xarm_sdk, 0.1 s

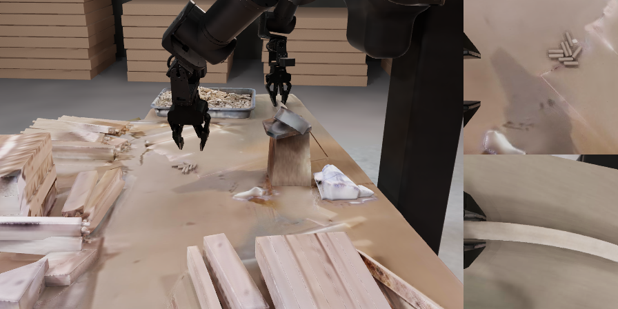R 104 -608 26, -2 24 -97, 99 12 1, 22. L 466 79 138, -7 -25 -97, -96 27 0, 45. Camera 509 1227 580, -11 -92 -38, -99 12 0
right.set_servo_cartesian([103.6, -607.6, 26.0, 179.2, -14.1, 97.2])
right.set_gripper_position(175)
left.set_servo_cartesian([466.4, 79.3, 137.8, 179.9, -14.9, -105.9])
left.set_gripper_position(358)

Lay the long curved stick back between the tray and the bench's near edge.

right.set_servo_cartesian([101.0, -608.5, 25.2, 179.8, -14.2, 97.0])
right.set_gripper_position(366)
left.set_servo_cartesian([466.5, 79.3, 138.0, 179.8, -14.9, -105.9])
left.set_gripper_position(360)
